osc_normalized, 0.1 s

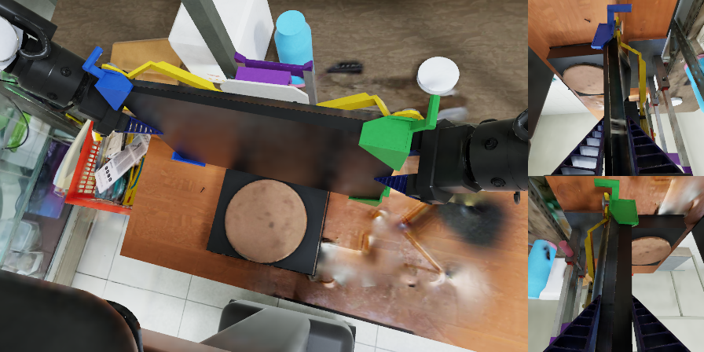R 354 -224 258, 4 66 -75, -100 3 -3, 38. L 386 195 260, -8 -56 -83, 99 -14 0, 27. Camera 179 -173 854, 22 23 -95, 18 -96 -20

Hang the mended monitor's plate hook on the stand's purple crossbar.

[0.012, -0.003, 0.002, -0.001, 0.014, 0.000, 1.00, 0.012, -0.001, 0.000, 0.001, 0.014, -0.001, 1.00]
